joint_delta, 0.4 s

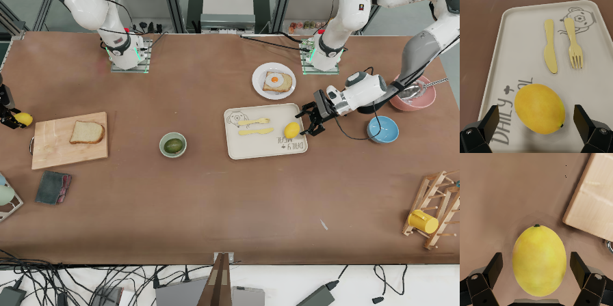R joints -93 42 44 -112 -36 132 -150, 368 -973 30, -4 9 -99, 85 53 1, 88. L joints 81 64 -63 -152 63 169 52, 424 333 82, 15 -71 -68, -99 -11 -11, 88. Camera 884 8 1035, -33 1 -95, 0 100 1

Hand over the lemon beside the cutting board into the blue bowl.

R480516527505472483515501 L540512450491473468510500
